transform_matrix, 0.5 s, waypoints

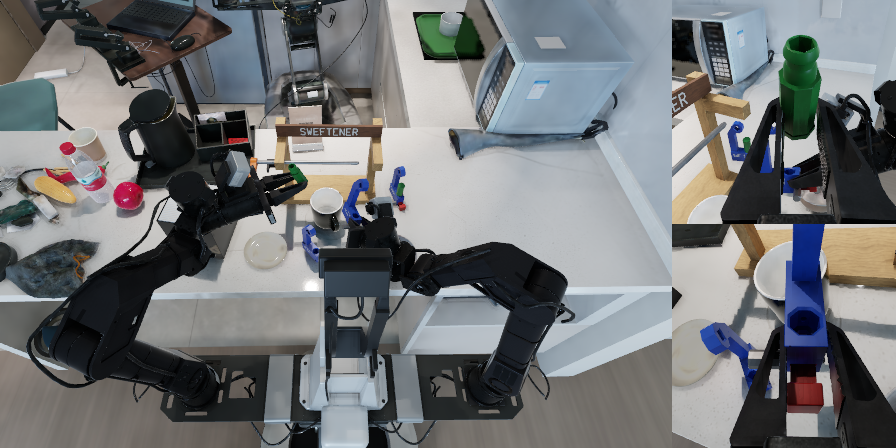R 316 -28 172, 84 37 -40, 28 -92 -27, 21. L 272 92 372, 38 -92 11, -92 -38 -2, 18. Camera -172 32 904, 55 -2 -84, -1 -100 1
right matrix: 0.467 0.280 0.839 0.316 -0.117 -0.920 0.373 -0.028 0.877 -0.273 -0.397 0.172; gripper: 0.021
left matrix: -0.057 -0.924 0.379 0.272 0.099 -0.383 -0.918 0.092 0.993 -0.015 0.114 0.372; gripper: 0.018

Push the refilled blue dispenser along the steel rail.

right matrix: 0.641 0.524 0.561 0.277 -0.222 -0.573 0.789 -0.001 0.735 -0.630 -0.250 0.220; gripper: 0.000
left matrix: -0.058 -0.924 0.379 0.272 0.099 -0.383 -0.918 0.092 0.993 -0.016 0.114 0.372; gripper: 0.000
